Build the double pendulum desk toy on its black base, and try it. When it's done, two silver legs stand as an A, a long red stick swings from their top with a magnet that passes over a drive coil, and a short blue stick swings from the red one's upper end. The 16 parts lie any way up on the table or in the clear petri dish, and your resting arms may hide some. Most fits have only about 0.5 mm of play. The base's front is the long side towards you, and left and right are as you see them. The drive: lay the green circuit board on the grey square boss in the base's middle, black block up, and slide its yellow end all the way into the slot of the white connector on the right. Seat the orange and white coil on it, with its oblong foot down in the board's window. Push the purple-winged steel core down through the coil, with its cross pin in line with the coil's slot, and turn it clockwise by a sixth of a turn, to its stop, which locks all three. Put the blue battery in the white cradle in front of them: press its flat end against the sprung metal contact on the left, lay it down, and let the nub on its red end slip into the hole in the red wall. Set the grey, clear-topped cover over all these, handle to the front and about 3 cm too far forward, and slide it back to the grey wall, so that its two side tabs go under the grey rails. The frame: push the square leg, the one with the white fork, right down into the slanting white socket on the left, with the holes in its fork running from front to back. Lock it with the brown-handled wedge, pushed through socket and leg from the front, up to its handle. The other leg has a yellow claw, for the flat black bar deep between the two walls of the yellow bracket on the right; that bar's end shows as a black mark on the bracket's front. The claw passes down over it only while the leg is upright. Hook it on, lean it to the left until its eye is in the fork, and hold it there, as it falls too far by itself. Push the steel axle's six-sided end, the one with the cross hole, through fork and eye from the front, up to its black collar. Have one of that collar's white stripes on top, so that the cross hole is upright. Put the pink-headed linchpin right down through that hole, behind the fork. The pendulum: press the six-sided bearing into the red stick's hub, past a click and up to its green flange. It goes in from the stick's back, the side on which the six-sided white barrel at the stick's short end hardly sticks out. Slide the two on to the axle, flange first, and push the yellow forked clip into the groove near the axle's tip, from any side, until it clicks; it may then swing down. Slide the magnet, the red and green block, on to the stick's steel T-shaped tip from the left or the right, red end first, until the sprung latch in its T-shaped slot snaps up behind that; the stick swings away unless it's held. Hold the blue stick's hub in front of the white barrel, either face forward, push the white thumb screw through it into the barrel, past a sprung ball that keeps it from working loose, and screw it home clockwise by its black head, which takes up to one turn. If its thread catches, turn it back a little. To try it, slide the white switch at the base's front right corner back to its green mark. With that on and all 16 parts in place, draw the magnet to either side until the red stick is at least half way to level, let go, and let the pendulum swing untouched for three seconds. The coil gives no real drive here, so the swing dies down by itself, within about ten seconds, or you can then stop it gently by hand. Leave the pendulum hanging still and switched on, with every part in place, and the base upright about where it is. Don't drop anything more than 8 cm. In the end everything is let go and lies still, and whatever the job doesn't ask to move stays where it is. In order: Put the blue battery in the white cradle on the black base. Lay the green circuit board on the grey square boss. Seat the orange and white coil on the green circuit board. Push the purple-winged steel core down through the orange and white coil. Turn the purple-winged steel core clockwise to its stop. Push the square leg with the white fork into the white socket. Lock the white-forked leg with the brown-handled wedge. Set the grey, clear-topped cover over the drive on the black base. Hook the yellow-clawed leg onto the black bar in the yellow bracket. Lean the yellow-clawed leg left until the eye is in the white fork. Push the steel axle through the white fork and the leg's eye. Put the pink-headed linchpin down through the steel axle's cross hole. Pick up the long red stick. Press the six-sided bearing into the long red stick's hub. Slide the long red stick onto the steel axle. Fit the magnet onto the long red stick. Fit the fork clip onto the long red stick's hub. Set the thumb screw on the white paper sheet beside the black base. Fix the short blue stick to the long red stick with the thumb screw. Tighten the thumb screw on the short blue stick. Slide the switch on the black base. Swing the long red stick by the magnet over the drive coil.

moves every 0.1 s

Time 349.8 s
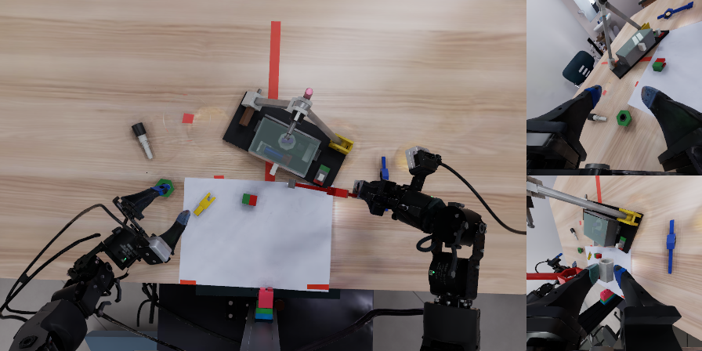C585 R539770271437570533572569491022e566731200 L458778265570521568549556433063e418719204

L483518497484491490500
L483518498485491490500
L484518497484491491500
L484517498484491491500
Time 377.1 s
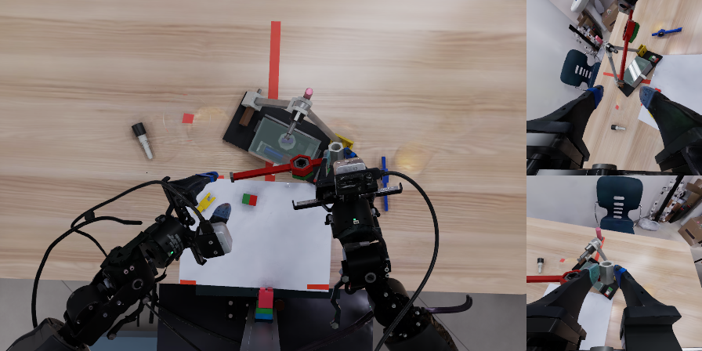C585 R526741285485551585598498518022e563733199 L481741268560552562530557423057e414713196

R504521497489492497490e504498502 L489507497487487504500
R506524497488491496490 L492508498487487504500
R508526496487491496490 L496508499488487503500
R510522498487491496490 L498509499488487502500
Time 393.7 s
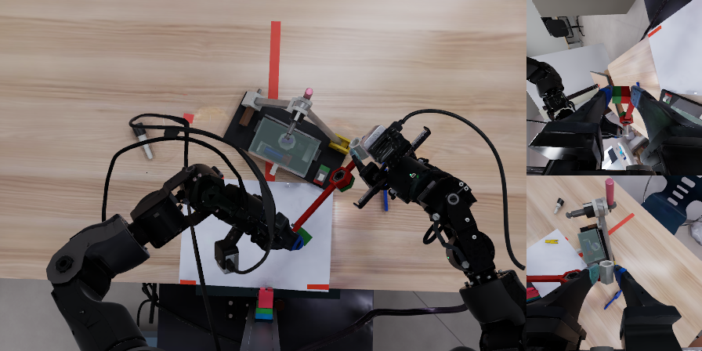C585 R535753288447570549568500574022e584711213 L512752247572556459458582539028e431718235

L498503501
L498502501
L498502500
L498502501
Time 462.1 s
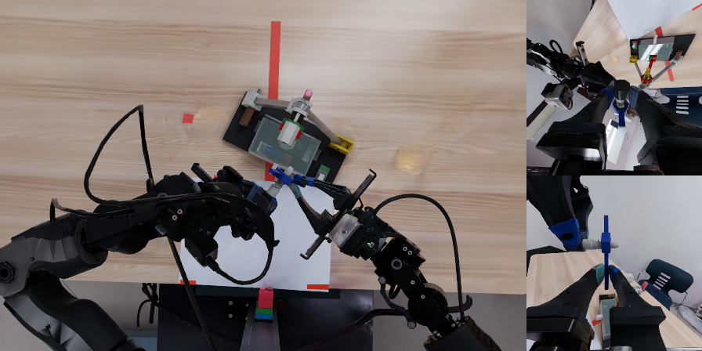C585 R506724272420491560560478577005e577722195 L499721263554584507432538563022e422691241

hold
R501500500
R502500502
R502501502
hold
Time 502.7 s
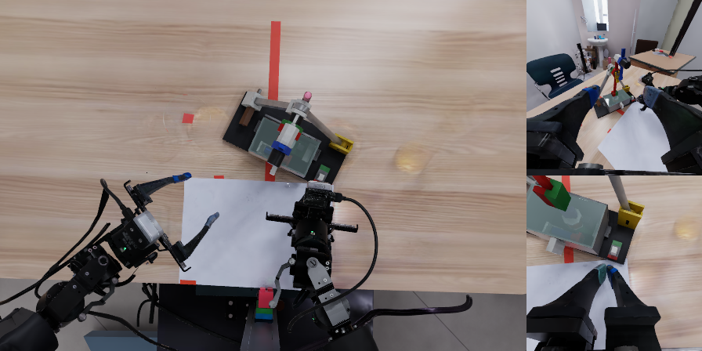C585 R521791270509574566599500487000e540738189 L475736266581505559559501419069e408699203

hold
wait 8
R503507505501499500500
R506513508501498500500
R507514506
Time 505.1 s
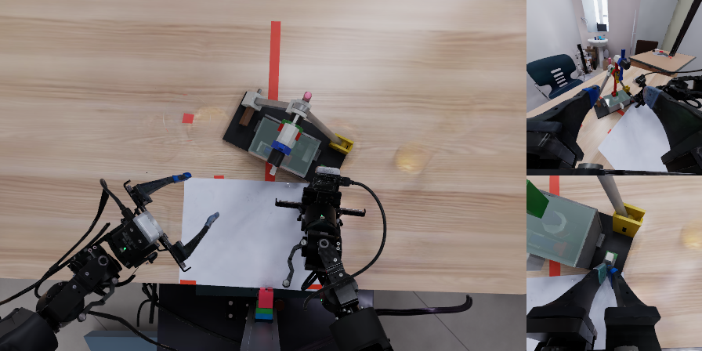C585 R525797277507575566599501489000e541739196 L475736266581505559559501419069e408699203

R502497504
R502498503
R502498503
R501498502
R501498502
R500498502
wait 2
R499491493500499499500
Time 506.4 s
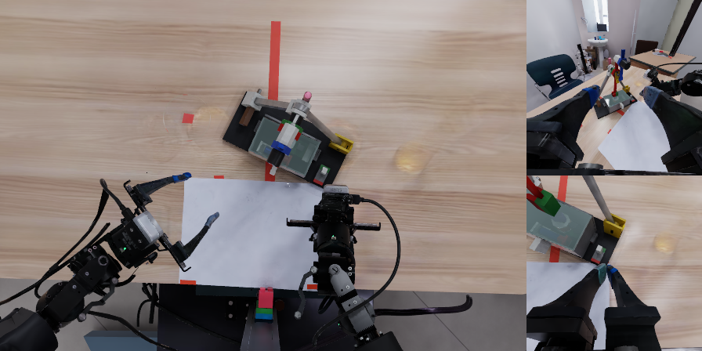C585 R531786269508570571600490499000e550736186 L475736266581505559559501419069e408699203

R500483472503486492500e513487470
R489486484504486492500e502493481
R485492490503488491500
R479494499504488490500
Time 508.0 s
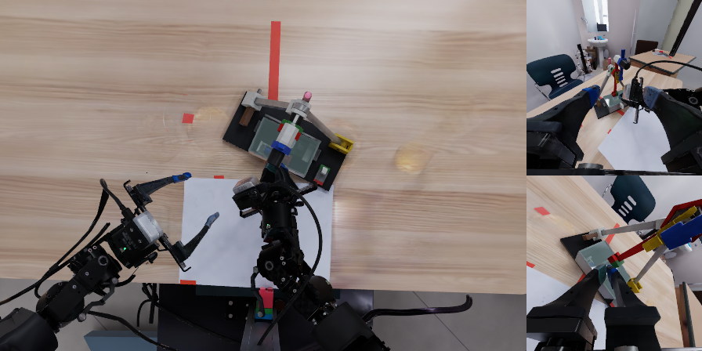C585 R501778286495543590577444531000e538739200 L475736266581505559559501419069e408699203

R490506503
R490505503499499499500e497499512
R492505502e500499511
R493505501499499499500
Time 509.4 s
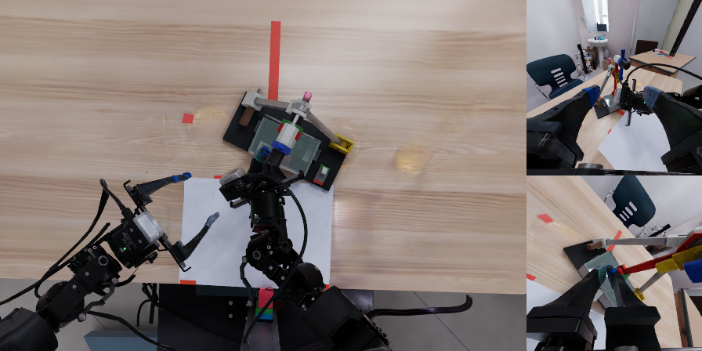C585 R496778290494541591575442532000e535738206 L475736266581505559559501419069e408699203

R499503498
R499501499
hold
hold
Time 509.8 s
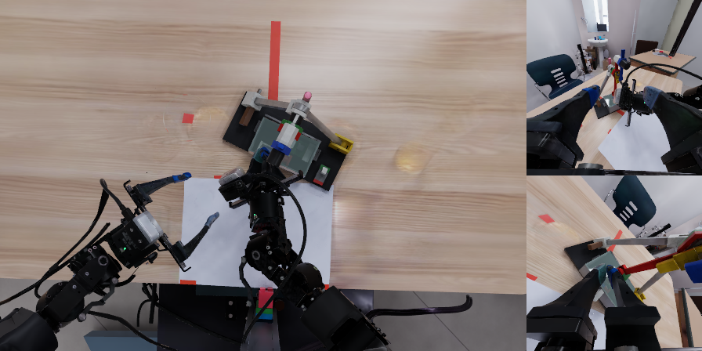C585 R496779290494542591575442532000e535738207 L475736266581505559559501419069e408699203

hold
R504504509
R508508519
R515508524
R517507524
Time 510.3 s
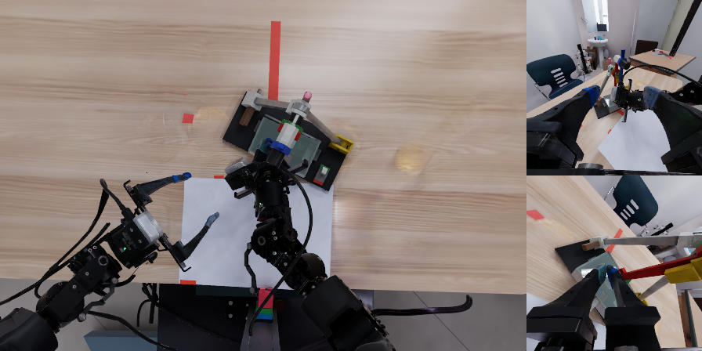C585 R499782296493543590575443533000e535738210 L475736266581505559559501419069e408699203

R522506510
R528504498
R530501491
R529501488
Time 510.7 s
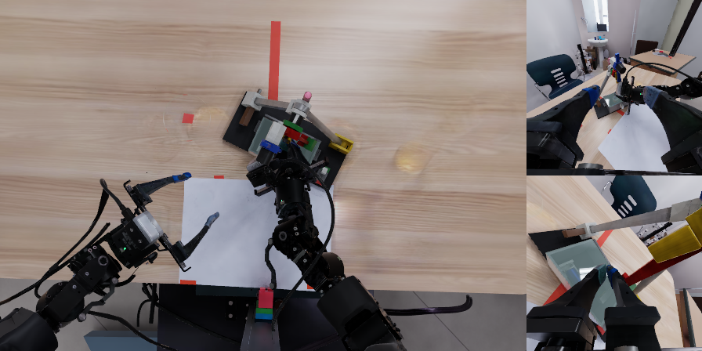C585 R509784295494543590575442533000e541738208 L475736266581505559559501419069e408699203

R525496488
R525493488
R526490488e527496486
R525488489e526495487
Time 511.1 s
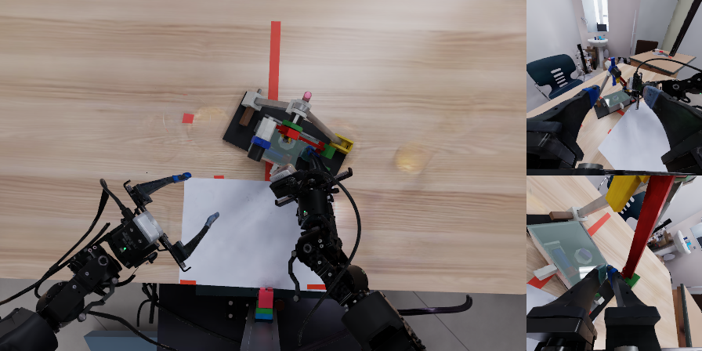C585 R519781291494543590575442533000e550737203 L475736266581505559559501419069e408699203

R515490494
R513489494
R518486492
R521483493
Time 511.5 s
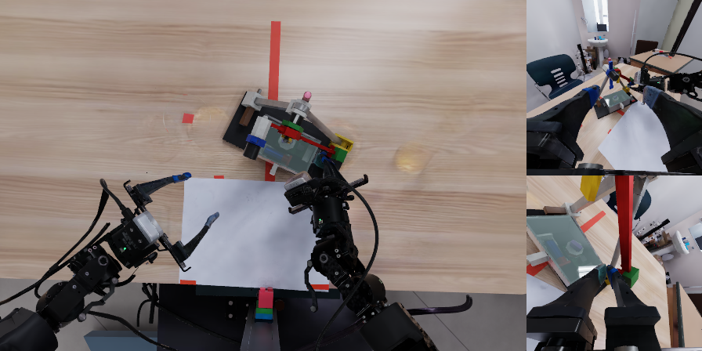C585 R524776287493543590575442533000e557736199 L475736266581505559559501419069e408699203

R518482494
R511488497
R506495500
R503499501
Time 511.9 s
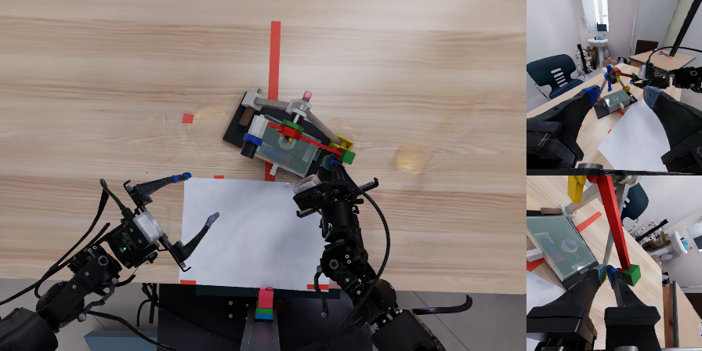C585 R527773286493543590575442533000e560734197 L475736266581505559559501419069e408699203

R504500500
R504500501
R504500501
R503499501
R502499500
R502500500
R502501500
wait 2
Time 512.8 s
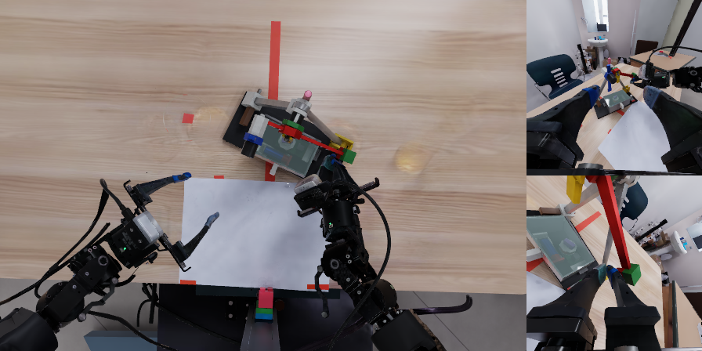C585 R527773286493542590575442533000e560734196 L475736266581505559559501419069e408699203

R497500486
R492500471
R490503475
R489504475500498501540
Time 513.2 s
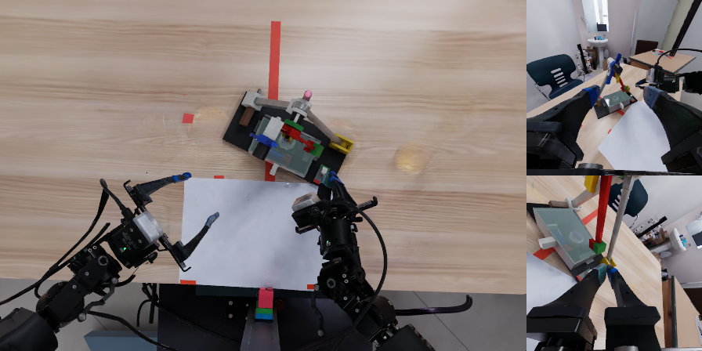C585 R527774279495543590575442532000e561733191 L475736266581505559559501419069e408699203

R492505471501499500540
R491508467499498500528
R490506473499498501508e493496477
R492502486e491499483
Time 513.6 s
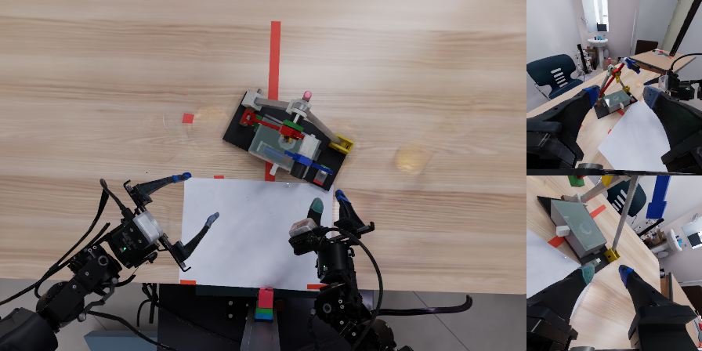C585 R526775269496541591574440530039e561731184 L475736266581505559559501419069e408699203

R494503488
R494502488
R494503486
R494503488e492498487
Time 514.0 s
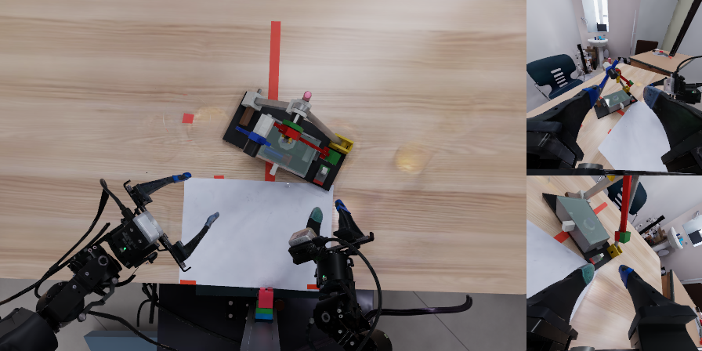C585 R526776264496541591575441530039e560730180 L475736266581505559559501419069e408699203

R493502490e490498486
R494503491
R494502491
R494502491
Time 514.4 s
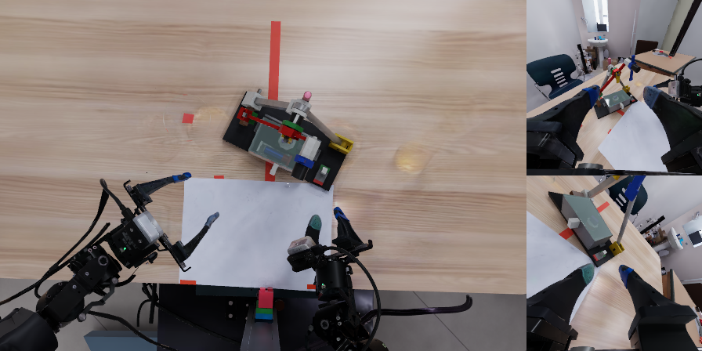C585 R526777261496541591574441531039e558730176 L475736266581505559559501419069e408699203

R494502493
R494501496e491499492
R494500498e492500493
R495501498
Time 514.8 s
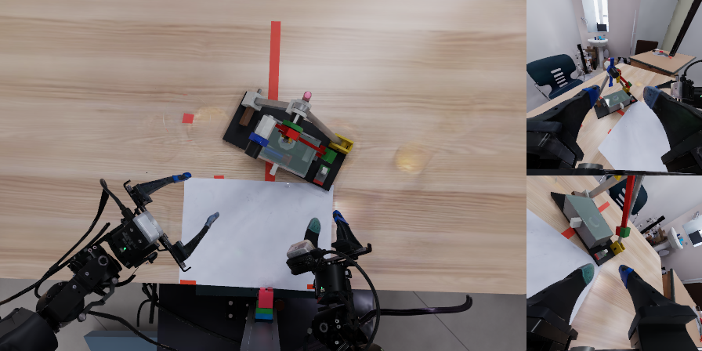C585 R525777259496541591575441530039e556729174 L475736266581505559559501419069e408699203

R495501498
R495501498
R496500499
R497500499
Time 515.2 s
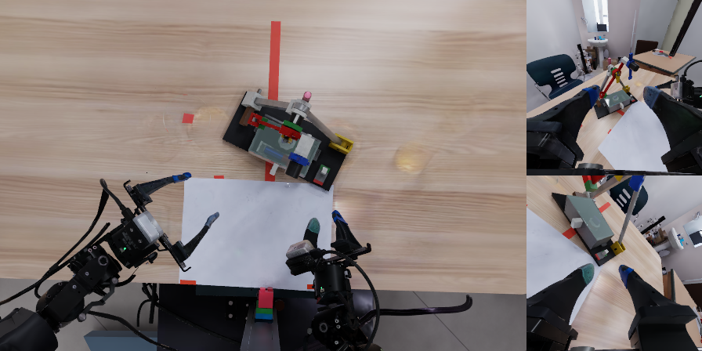C585 R525777259495541591575441531039e556729174 L475736266581505559559501419069e408699203

R498500499
hold
hold
hold
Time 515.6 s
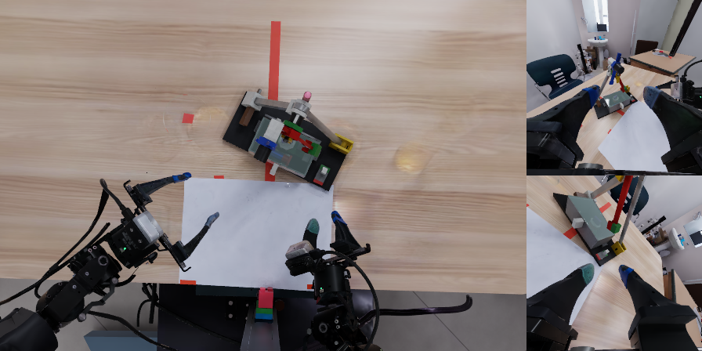C585 R524777259495542591575441531039e556729174 L475736266581505559559501419069e408699203

hold
hold
hold
hold
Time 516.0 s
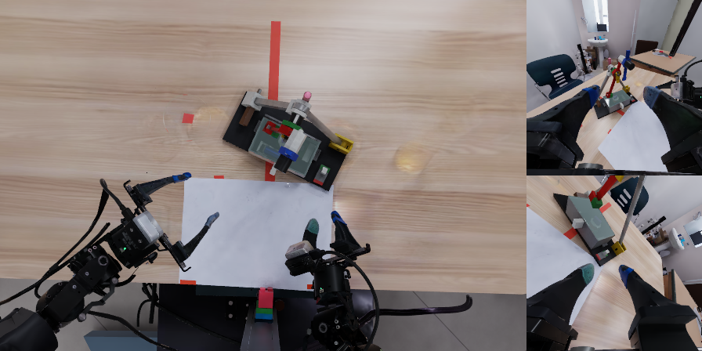C585 R524777259495542591575441531039e556729174 L475736266581505559559501419069e408699203

hold
hold
hold
hold
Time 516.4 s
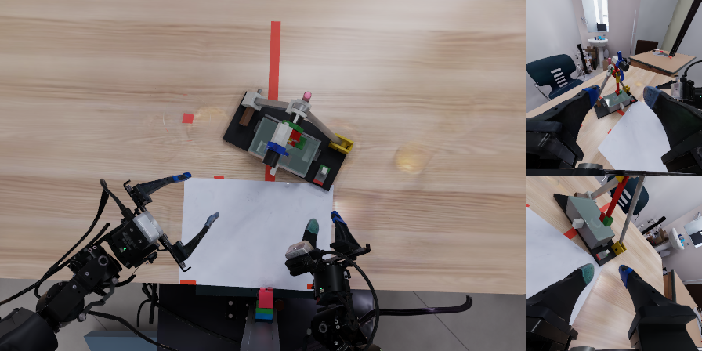C585 R524777259495542591575441531039e556729174 L475736266581505559559501419069e408699203

hold
hold
hold
hold
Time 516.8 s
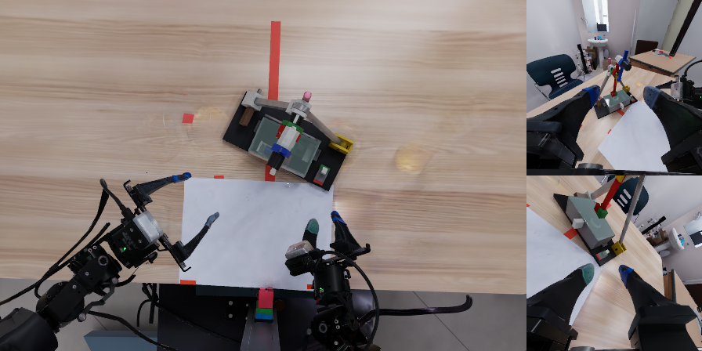C585 R524777259495542591575441531039e556729174 L475736266581505559559501419069e408699203

hold
hold
hold
hold
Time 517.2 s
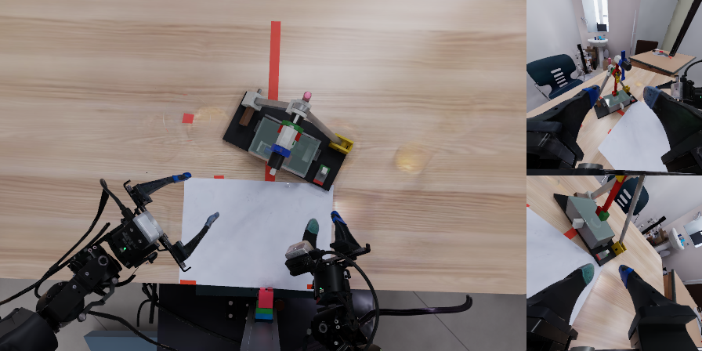C585 R524777259495542591575441531039e556729174 L475736266581505559559501419069e408699203

hold
hold
hold
hold
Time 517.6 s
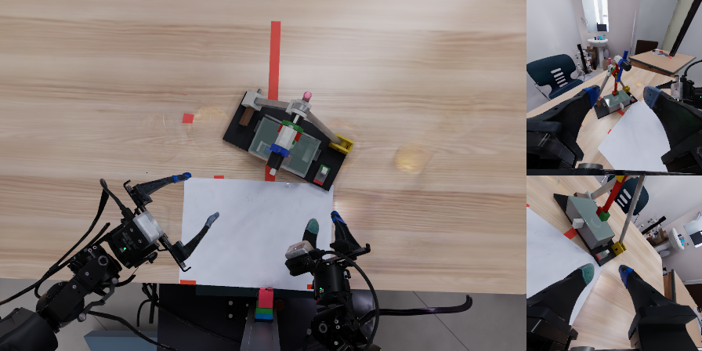C585 R524777259495542591575441531039e556729174 L475736266581505559559501419069e408699203

hold
hold
hold
hold
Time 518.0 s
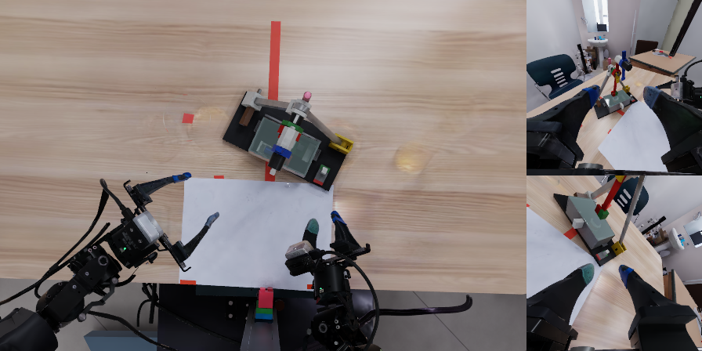C585 R524777259495542591575441531039e556729174 L475736266581505559559501419069e408699203

hold
hold
hold
hold
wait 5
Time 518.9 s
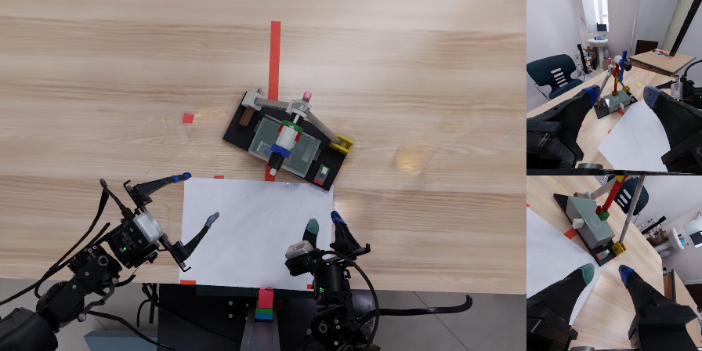C585 R524777259495542591575441531039e556729174 L475736266581505559559501419069e408699203

hold
hold
hold
hold
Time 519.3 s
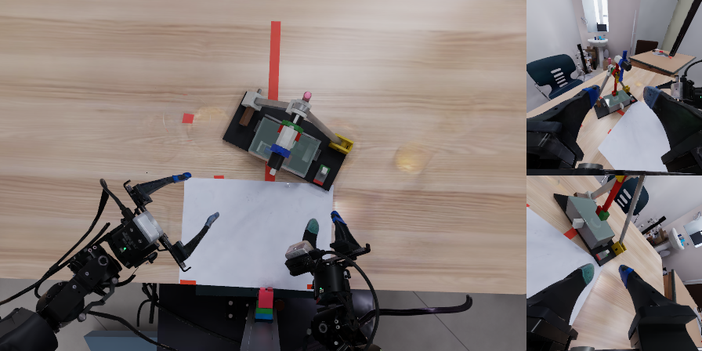C585 R524777259495542591575441531039e556729174 L475736266581505559559501419069e408699203

hold
hold
hold
hold
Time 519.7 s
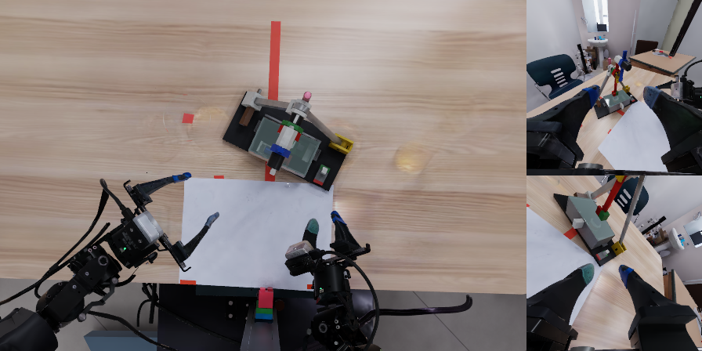C585 R524777259495542591575441531039e556729174 L475736266581505559559501419069e408699203

hold
hold
hold
hold
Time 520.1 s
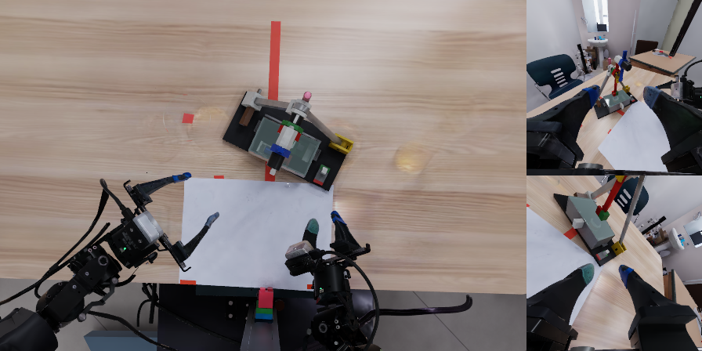C585 R524777259495542591575441531039e556729174 L475736266581505559559501419069e408699203

hold
hold
hold
hold
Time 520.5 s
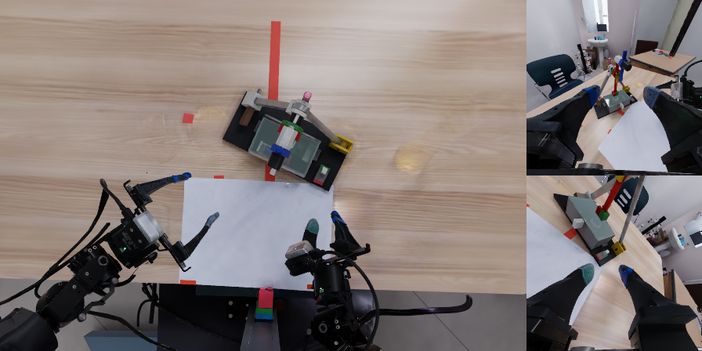C585 R524777259495542591575441531039e556729174 L475736266581505559559501419069e408699203

hold
hold
hold
hold
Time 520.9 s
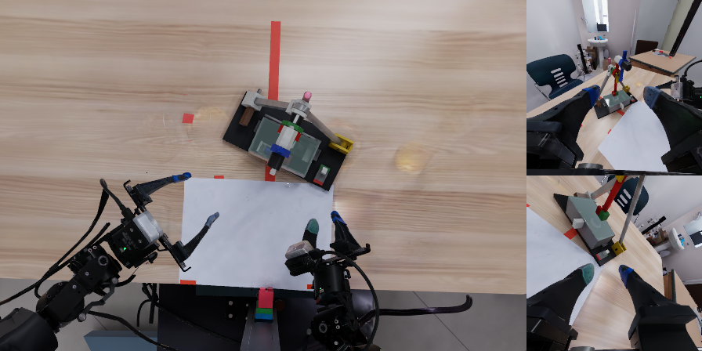C585 R524777259495542591575441531039e556729174 L475736266581505559559501419069e408699203

hold
hold
hold
hold
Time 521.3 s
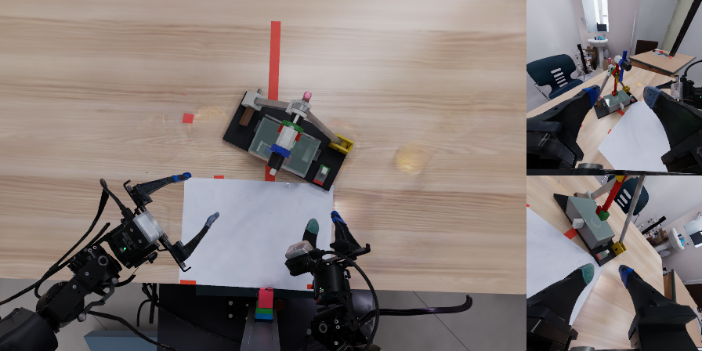C585 R524777259495542591575441531039e556729174 L475736266581505559559501419069e408699203

hold
hold
hold
hold
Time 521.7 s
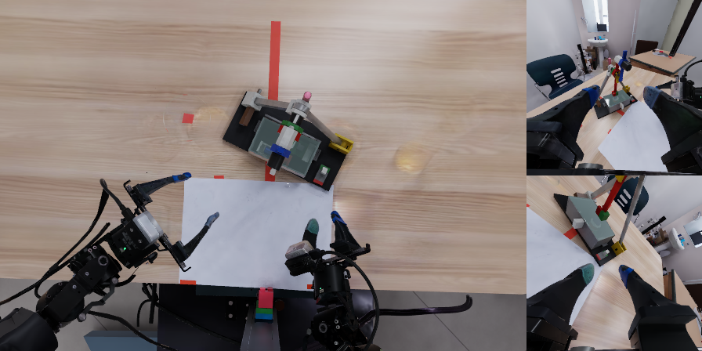C585 R524777259495542591575441531039e556729174 L475736266581505559559501419069e408699203

hold
hold
hold
hold
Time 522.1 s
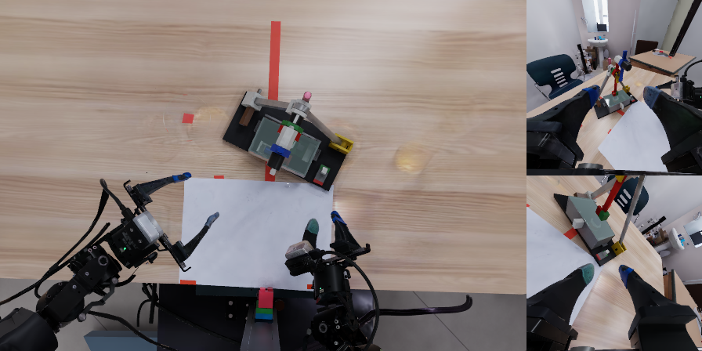C585 R524777259495542591575441531039e556729174 L475736266581505559559501419069e408699203

hold
hold
hold
hold
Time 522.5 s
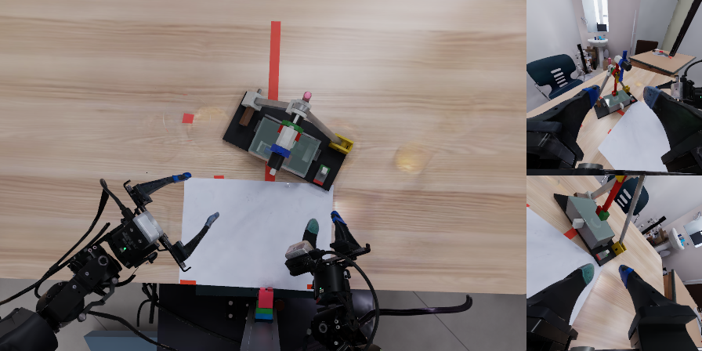C585 R524777259495542591575441531039e556729174 L475736266581505559559501419069e408699203

hold
hold
hold
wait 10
R505494500496498502460
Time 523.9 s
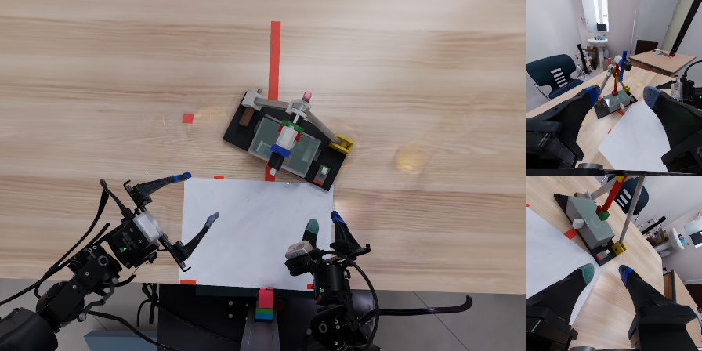C585 R524777259493543590575443533031e556729174 L475736266581505559559501419069e408699203

R509488499493497505460
R497493508494497504476
R478504516494495503500
R476506517495495503500
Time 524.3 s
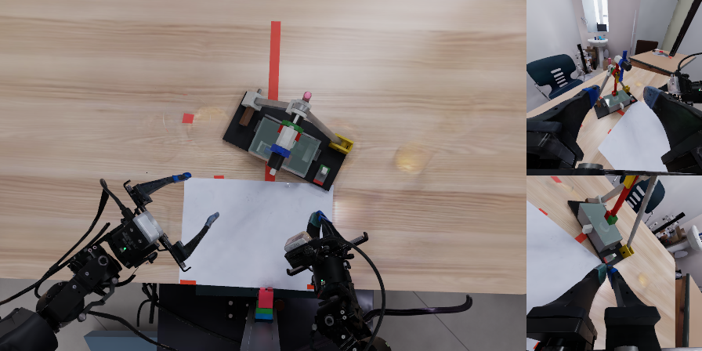C585 R521776261486551585576450542000e558729175 L475736266581505559559501419069e408699203

R479507519497496500500
R475512519497496498500
R474511520498496498500
R475512519499497498500
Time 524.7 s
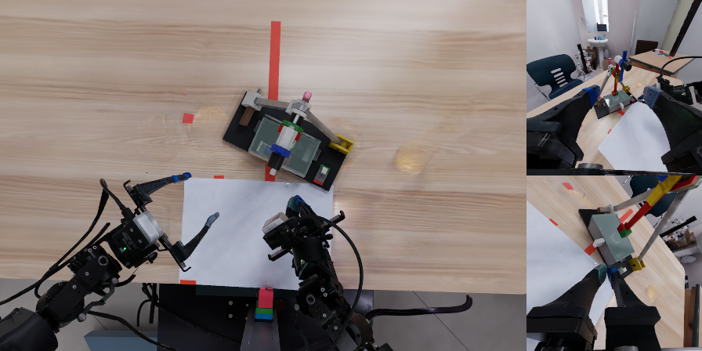C585 R510780268481555582573452549000e551735184 L475736266581505559559501419069e408699203

R475514520499497497500
R476514519499497497500
R478514519500498497500
R479514517500498497500
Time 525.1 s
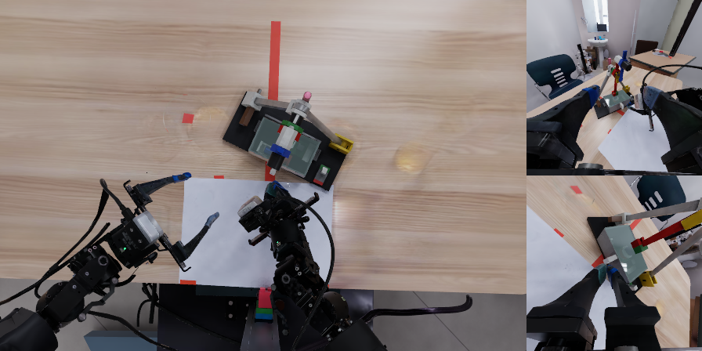C585 R500786275480557580569450552000e543738193 L475736266581505559559501419069e408699203

R482512514500498497500
R487509512
R493506508e498500516
R494504508e501500516
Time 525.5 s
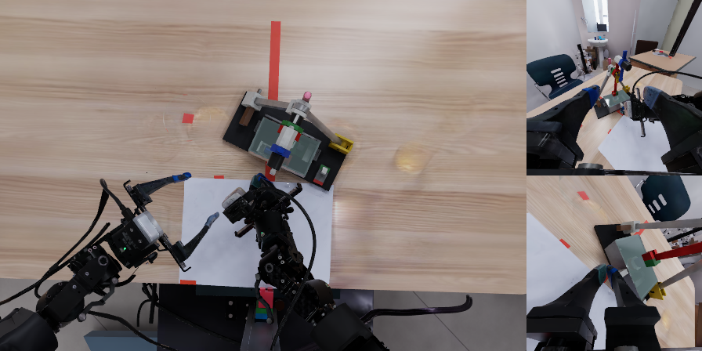C585 R494789278480557580568450553000e538739199 L475736266581505559559501419069e408699203

R495504508500499498500
R496505508
R494503506500500499500
R495502506
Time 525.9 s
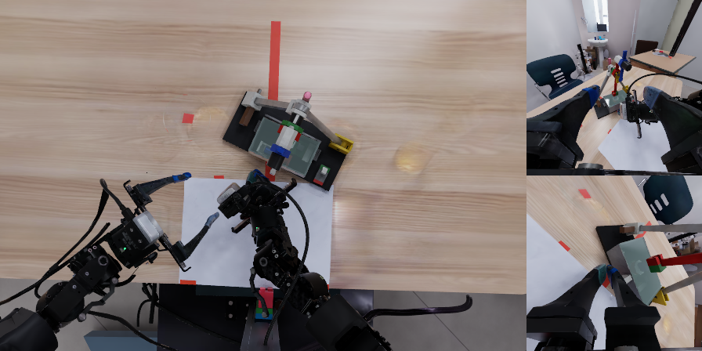C585 R492791280480558579567449554000e536739203 L475736266581505559559501419069e408699203

R495502506501500499500e500499514
R495502507e501498515
R497501507
R501502504
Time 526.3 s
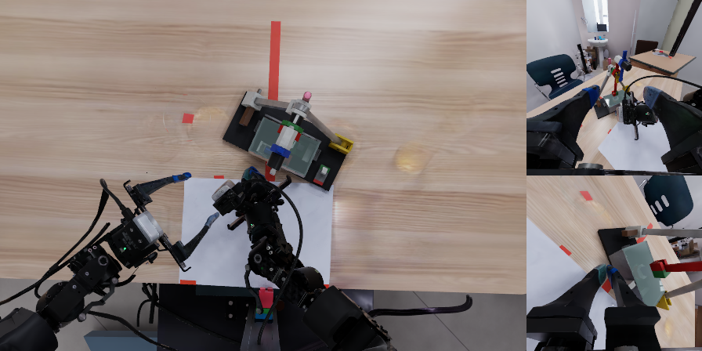C585 R490792281481558579566448554000e536738207 L475736266581505559559501419069e408699203

R500500503
R500498503
R501498503
R501498503
R501498503
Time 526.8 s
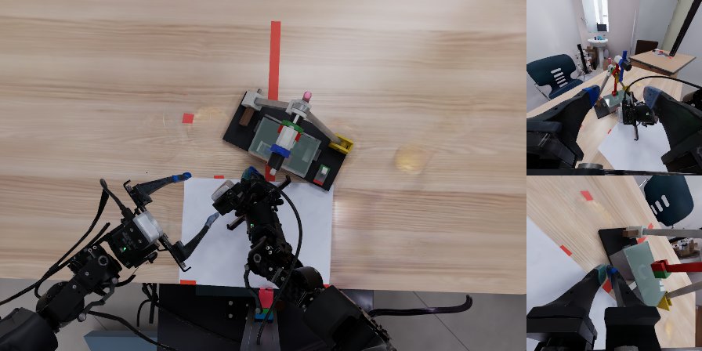C585 R490793282481558579566448554000e535738207 L475736266581505559559501419069e408699203

R501498503
hold
hold
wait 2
R501501503501499499500
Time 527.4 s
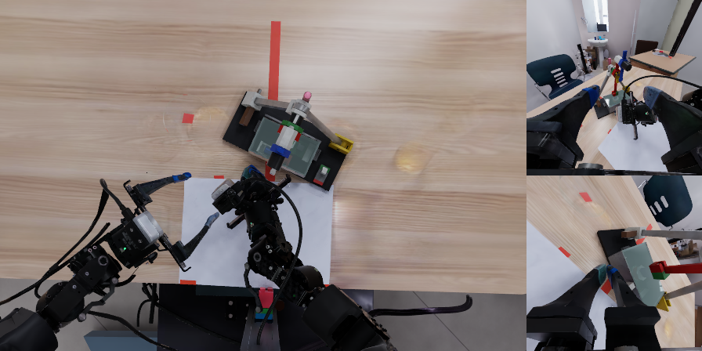C585 R490792282480557580566447554000e535738208 L475736266581505559559501419069e408699203

R502501506
R503501507
R503501506
R503501505
